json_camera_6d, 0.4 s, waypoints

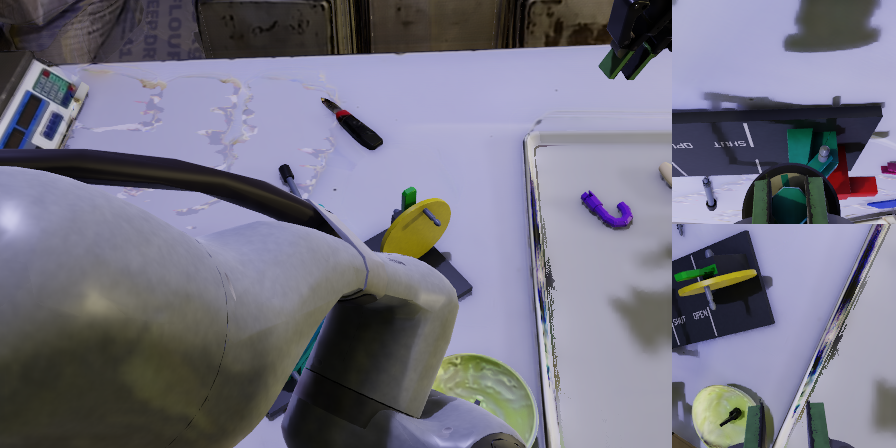R 317 -178 757, -33 58 74, 91 -2 42, 23. L 15 203 797, -28 8 96, -83 48 -28, 19. Camera 846, -9 -62 -78
{"right": {"position": [0.317, -0.178, 0.757], "rotation": [-0.263, -0.811, 0.522, 0.908, -0.024, 0.419], "gripper": 0.023}, "left": {"position": [0.015, 0.203, 0.797], "rotation": [0.479, 0.875, 0.066, -0.833, 0.478, -0.278], "gripper": 0.019}}

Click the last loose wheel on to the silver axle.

{"right": {"position": [0.317, -0.178, 0.756], "rotation": [-0.264, -0.811, 0.522, 0.907, -0.025, 0.420], "gripper": 0.024}, "left": {"position": [-0.023, 0.233, 0.852], "rotation": [0.438, 0.887, 0.146, -0.838, 0.461, -0.290], "gripper": 0.000}}
